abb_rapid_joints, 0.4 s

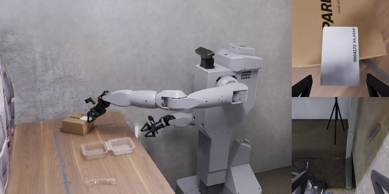R joints 31 -4 -4 126 -5 -26 1, 448 -254 -146, 94 0 -35, 0 -100 0, 89. L joints 93 11 -96 -49 86 50 12, 853 -102 95, 42 -42 -80, -71 -70 0, 76. Torso joints -450. Base. Camera 1128 1747 915, -31 -89 -34, -94 33 0
T_ROB_R: MoveAbsJ [30.6,-3.9,-3.6,126.0,-4.9,-26.3,0.7], vmax, fine, tool0;
T_ROB_R: g_MoveTo 89.2;
T_ROB_L: MoveAbsJ [92.6,10.6,-96.4,-48.8,85.7,50.2,11.8], vmax, fine, tool0;
T_ROB_L: g_MoveTo 76.3;
Set_torso [-450.0];
Set_base [0.0,0.0,0.0];

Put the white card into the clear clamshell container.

T_ROB_R: g_MoveTo 89.0;
T_ROB_L: MoveAbsJ [92.1,10.1,-96.7,-48.0,85.5,49.6,12.1], vmax, fine, tool0;
T_ROB_L: g_MoveTo 76.4;
Set_base [-0.3,0.0,0.0];
